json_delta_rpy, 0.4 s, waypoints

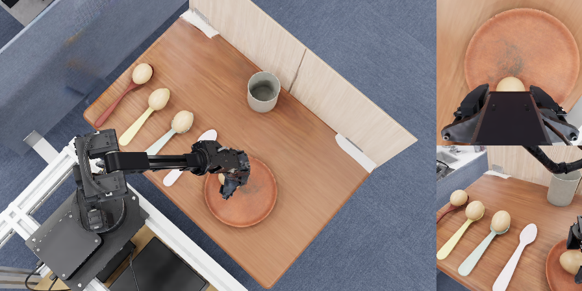R 228 -152 36, 1 -1 -100, -90 -44 0, 50. Camera 51 -298 1210, 17 18 -97, 67 -74 -2

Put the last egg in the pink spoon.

{"arm": {"position": {"x": -4.2, "y": 1.6, "z": -4.0}, "rotation": {"roll": 0.5, "pitch": 0.8, "yaw": -0.3}, "grip": 0.70}}
